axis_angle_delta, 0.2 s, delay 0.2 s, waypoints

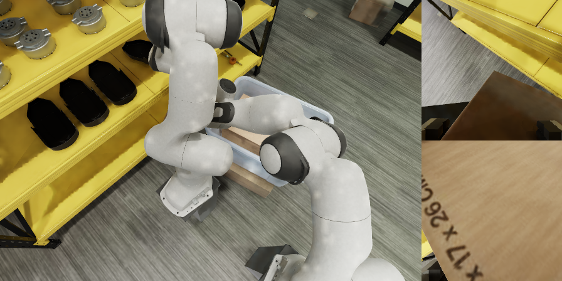R 222 456 441, -24 39 -89, 79 -46 -41, 76. L 223 590 457, -45 -5 -89, 71 58 -39, 76. Camera -146 26 1377, 31 29 -91, 68 -73 0

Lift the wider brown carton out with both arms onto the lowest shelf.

right position: -1.1 1.6 -4.6; rotation: 0.90 -0.01 0.43 5.2; gripper: 7.7
left position: -3.5 -1.7 -6.0; rotation: 0.12 -0.10 0.99 5.7; gripper: 7.6
